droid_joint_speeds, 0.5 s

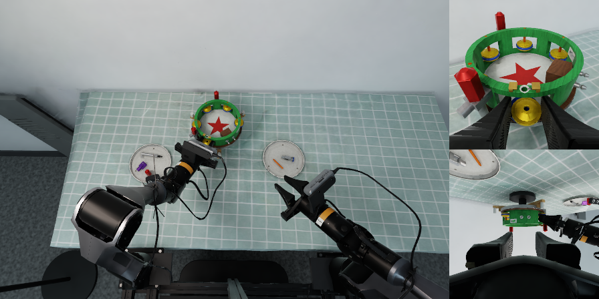R joints 38 57 -12 -3 -18 3, 222 -111 169, 69 60 -40, -65 76 1, 30. L joints -26 103 -29 2 -49 -4, 378 117 101, 84 -40 -37, -43 -90 0, 31. Camera 36 50 851, 39 1 -92, 2 -100 0

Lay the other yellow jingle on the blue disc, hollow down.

[0.00, 0.00, 0.00, 0.00, 0.00, 0.00, 0.69, 0.01, 0.01, -0.01, 0.01, 0.00, -0.01, 1.00]
